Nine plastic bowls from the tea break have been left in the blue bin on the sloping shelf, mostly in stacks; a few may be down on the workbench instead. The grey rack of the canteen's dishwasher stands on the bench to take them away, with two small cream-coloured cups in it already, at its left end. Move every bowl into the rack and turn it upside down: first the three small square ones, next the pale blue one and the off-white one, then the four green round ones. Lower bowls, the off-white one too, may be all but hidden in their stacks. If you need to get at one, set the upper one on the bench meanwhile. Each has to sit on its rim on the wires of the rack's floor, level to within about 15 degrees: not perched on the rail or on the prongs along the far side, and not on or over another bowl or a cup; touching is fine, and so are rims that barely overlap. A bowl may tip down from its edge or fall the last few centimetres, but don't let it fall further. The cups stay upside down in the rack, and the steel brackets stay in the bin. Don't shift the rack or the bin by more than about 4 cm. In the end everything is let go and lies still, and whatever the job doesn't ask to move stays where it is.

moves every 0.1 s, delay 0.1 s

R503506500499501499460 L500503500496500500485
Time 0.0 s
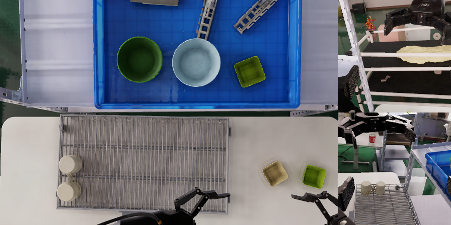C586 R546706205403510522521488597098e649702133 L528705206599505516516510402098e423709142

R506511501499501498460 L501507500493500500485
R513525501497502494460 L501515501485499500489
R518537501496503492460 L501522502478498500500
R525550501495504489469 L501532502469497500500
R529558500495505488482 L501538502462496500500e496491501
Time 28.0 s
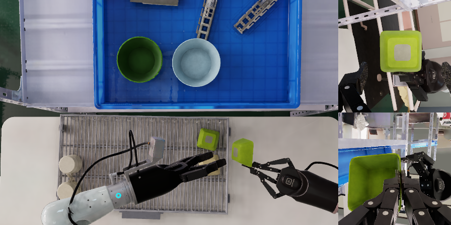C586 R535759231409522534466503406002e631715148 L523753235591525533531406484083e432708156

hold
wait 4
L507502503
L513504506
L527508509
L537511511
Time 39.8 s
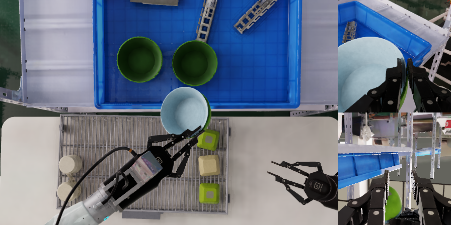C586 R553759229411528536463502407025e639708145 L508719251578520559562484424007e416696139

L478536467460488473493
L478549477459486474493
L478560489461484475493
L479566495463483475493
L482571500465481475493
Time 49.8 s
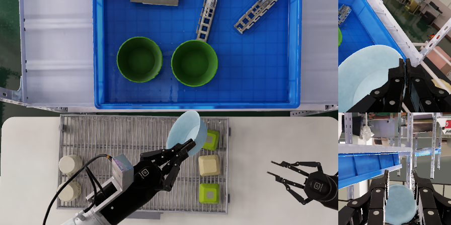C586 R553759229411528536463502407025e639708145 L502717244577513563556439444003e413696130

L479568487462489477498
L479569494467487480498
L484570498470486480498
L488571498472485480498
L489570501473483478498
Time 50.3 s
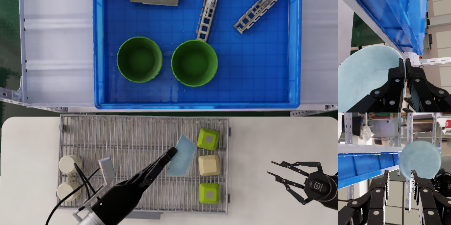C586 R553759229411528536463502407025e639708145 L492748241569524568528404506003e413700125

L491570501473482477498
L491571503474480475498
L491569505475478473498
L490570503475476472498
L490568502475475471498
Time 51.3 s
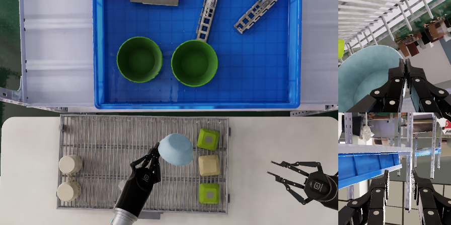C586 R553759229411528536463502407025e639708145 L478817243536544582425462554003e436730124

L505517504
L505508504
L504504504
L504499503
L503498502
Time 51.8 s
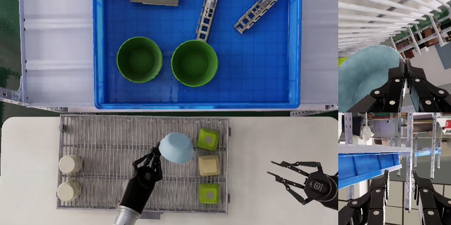C586 R553759229411528536463502407025e639708145 L479823244536543583423463553003e444735129

L502498502
L502498502
L502498502
L501498501
hold
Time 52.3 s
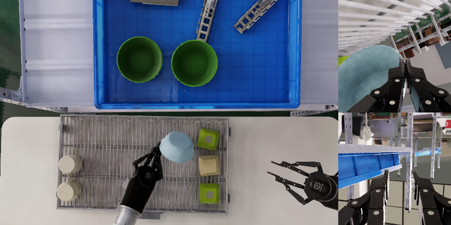C586 R553759229411528536463502407025e639708145 L479822244536543583424463553003e444735129

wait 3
L500502500500500500524
L499505500500500500524
L500505500500500500518
L502502501500500500505
L500499498
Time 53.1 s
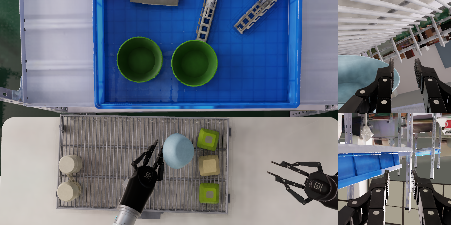C586 R553759229411528536463502407025e639708145 L479823244536543583424463553025e445736130

L498498494
L492493483
L486489473
L481487463
L479486457
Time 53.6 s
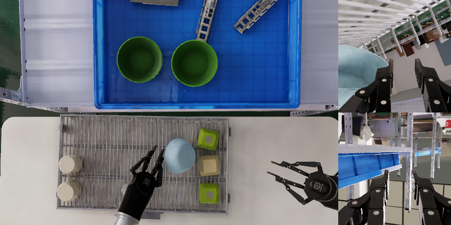C586 R553759229411528536463502407025e639708145 L477818238537541583424462552025e438733123

L482486466499502503500
L485487477500504504500
L486471497504511511500
L487457509507518517500
L483441521511523524500
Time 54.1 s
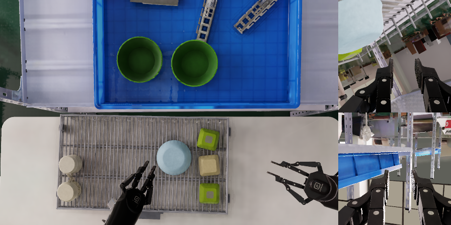C586 R553759229411528536463502407025e639708145 L472806228544543579439451562025e424718115

L480432526514526529500
L478427530516525529500
L476424532517523529500
L479423533518520527500
L482420535520518525500
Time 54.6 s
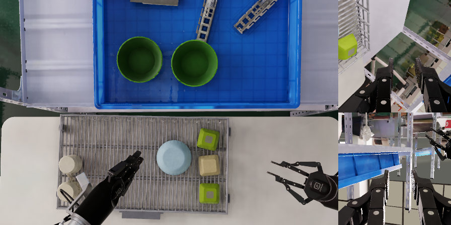C586 R553759229411528536463502407025e639708145 L466779237554550568495421561025e412696125

L487422535520516525500
L490422534521514525500
L492422539522514527500
L492428541522513530500
L493438554521512533500
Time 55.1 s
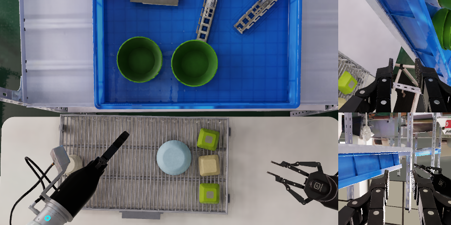C586 R553759229411528536463502407025e639708145 L459747252549552570549417527025e409682130

L495450563519511536500
L501465570514510534500
L504477571509507531500
L504490561504504525500
L508494551502503520500
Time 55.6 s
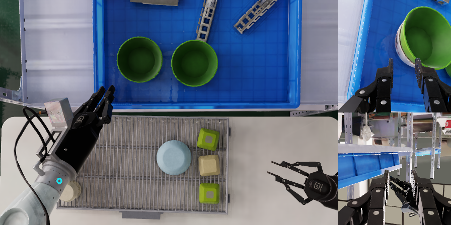C586 R553759229411528536463502407025e639708145 L452734284523560577593463501025e417676151

L508501533500502511500
L511505518500502504500
L504505507
L501504502
L500502501
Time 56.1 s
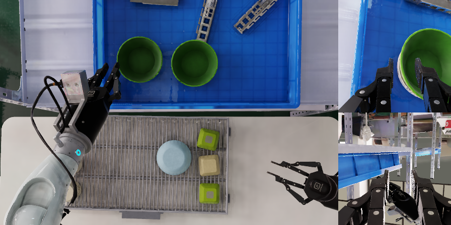C586 R553759229411528536463502407025e639708145 L454735293518561577596473499025e425674163

hold
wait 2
L501505503
L502508505
L505515509
L506520513
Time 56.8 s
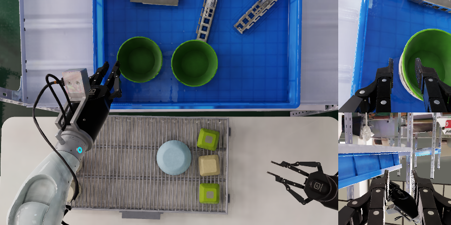C586 R553759229411528536463502407025e639708145 L454738296518561577596473499025e427675165

L507517510
L506512507
L504505504500500499475
L503502502500499499475
L502500501500500499485
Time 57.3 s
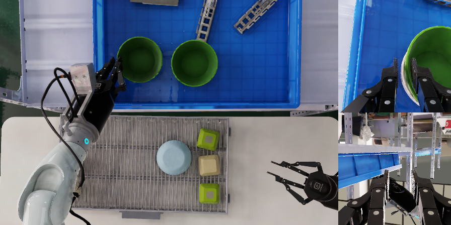C586 R553759229411528536463502407025e639708145 L456743299518561577596473500010e430678168

L502500500500501500495
L501500500500500500495
L501500500500500500495
hold
hold
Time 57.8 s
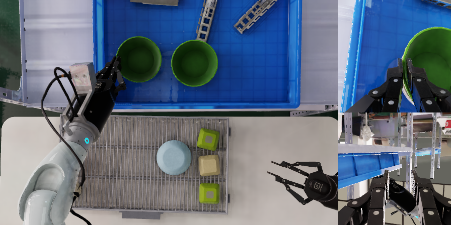C586 R553759229411528536463502407025e639708145 L456743299518561577596473499005e430678168

hold
hold
L500494499
L499488498
L499476497
L498466497
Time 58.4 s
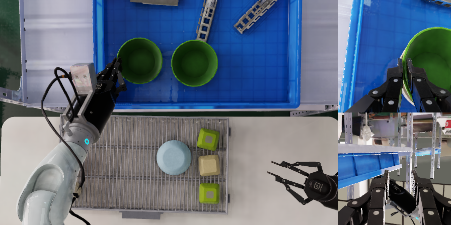C586 R553759229411528536463502407025e639708145 L457741298518562576596472499005e430677167

L506467487499500493495
L514473477496501486495
L525480464495505482495
L531484458495509481495
L535493453497513486495
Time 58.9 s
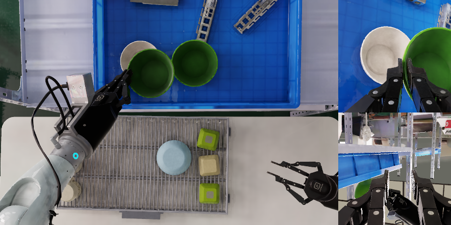C586 R553759229411528536463502407025e639708145 L470728283540561569587451493005e425674162

L537500453498515489495
L540511451501518495495
L540518453503519498495
L540530454503520503495
L539536458504520505495
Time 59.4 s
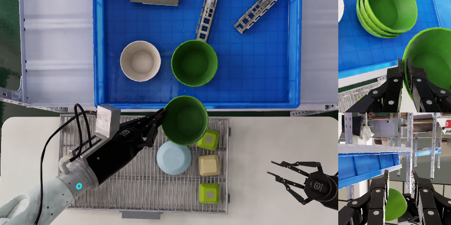C586 R553759229411528536463502407025e639708145 L491733259565556552576446463006e421681156

L540541461504520507495
L541545463504518508495
L542548466504518509495
L541550467504517509495
L541550470504516509495
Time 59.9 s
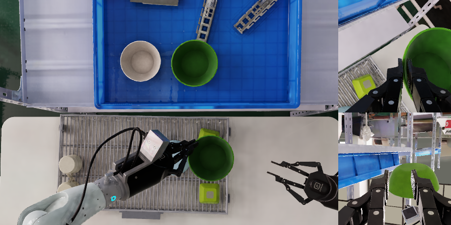C586 R553759229411528536463502407025e639708145 L508753243570561537567460437005e423688157

L541550471504516509495
L541551473503514509495e518524511
L543551475503512508495e520525511
L546550475503510506495
L545551474503508506495
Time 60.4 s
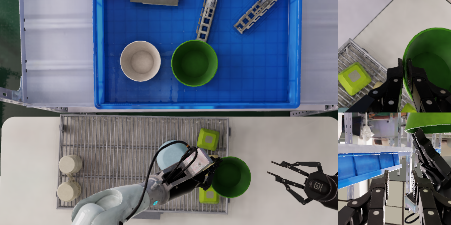C586 R553759229411528536463502407025e639708145 L525780231566571525556476421005e431698162

L546549474502505503495
L548547473501504501495
L547547469499501499495
L547545465498499497495
L543543461497498496495
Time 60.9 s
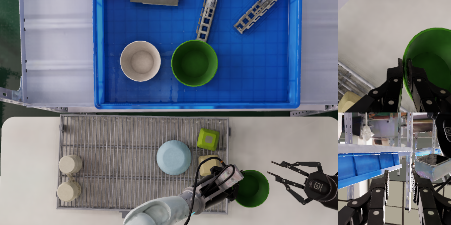C586 R553759229411528536463502407025e639708145 L547807218563573525555480419005e442713162

L538542459496498495495
L528536465496498496495
L516534473496497498495
L508531486498498499495
L504531495
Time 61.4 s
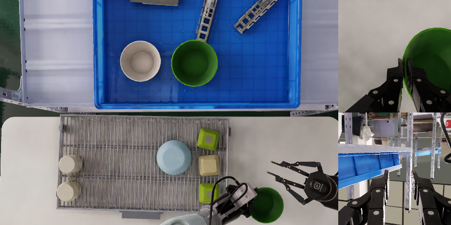C586 R553759229411528536463502407025e639708145 L558824204566572523556474422005e449725155

L500522501
L500514502e509508495
L501505502e505506495
L501502500
L500501500
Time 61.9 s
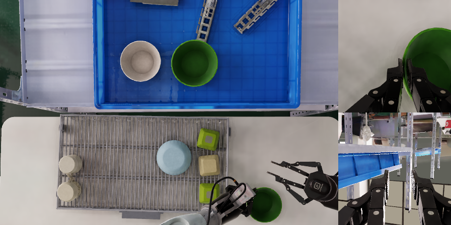C586 R553759229411528536463502407025e639708145 L558832203566572523557473422005e453729153

hold
L499500502
L499500502
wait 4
L500501500500500500521
L500501500500500500521
L501500499500500500517
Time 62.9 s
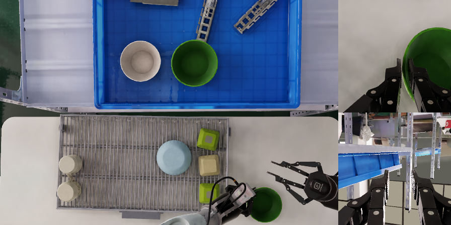C586 R553759229411528536463502407025e639708145 L558832203566572523557473422015e453729153

L501500499500500500505
L502499498
L503499498
L503499497
L502499498
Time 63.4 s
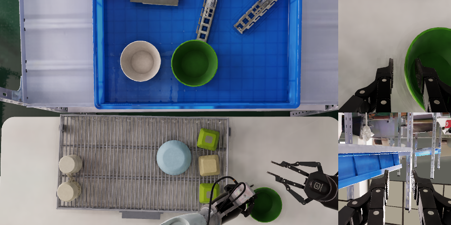C586 R553759229411528536463502407025e639708145 L558832203565572524557474422025e453729153

L501500498
hold
hold
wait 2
R499501500503499499540 L497495499
R497502501506498498540 L495490499
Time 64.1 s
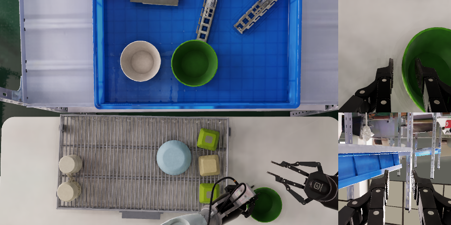C586 R553759229411528536463503407031e639708145 L558832203566572523557473422025e453729153

R494505501512495495540 L488481498
R492508501517493493540 L482473498
R490509503524491490530 L476476495492493497500
R487511504530489488517 L471484491484486495500
R486512505534488487505 L458481490475479492500
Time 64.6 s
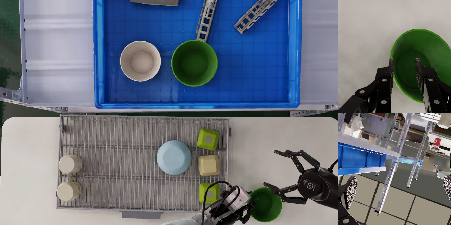C586 R550763229411529534478538410095e636711148 L553822199567571521561464429025e443724151

R485513504535487486500 L452472489469475488500
R485513504535487486500 L445463502477481490500
R485513505536487486500 L444457511486488493500
R485512505536487486500 L445454519496495497500
R485512504535487486500 L447454525504501501500
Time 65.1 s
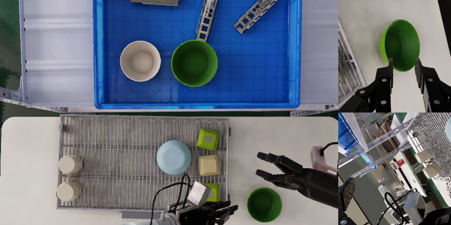C586 R541770231411532533519590462097e629715152 L531800196575565514565431468025e427712145

R485513504535487486500 L448455532510505505500
R485513503535487485500 L449455537515507507500
R485513502535487485500 L453454543517506508500
R486512502536486485500 L456455545516505509500
R485512502535486486500 L461454548516504509500
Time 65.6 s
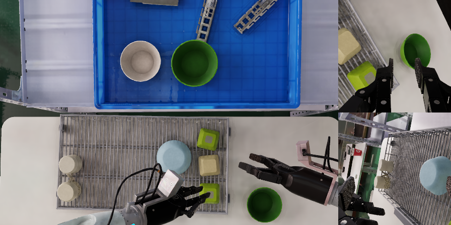C586 R535776233413536533545586526097e625718152 L511781210570569519566446448025e420699146

R485511502535487486500 L465451551516501508500
R485511501535487485500 L470450551516499507500
R485511500535487485500 L473449551515498506500
R485510501535487485500 L480447550514498504500
R485511500535487484500 L482447552514496503500
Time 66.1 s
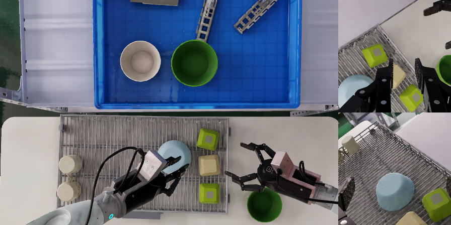C586 R527782234415538536549533581097e622722149 L497759234562570536570471435025e418689150

R485509500536488484500 L485449553514495503500
R485509499535488484500 L486450554514495504500
R486509498534488484500 L484458559514494506500
R486507499535488484500 L483465563514494507500
R487507498532490485500 L480485560513495512500
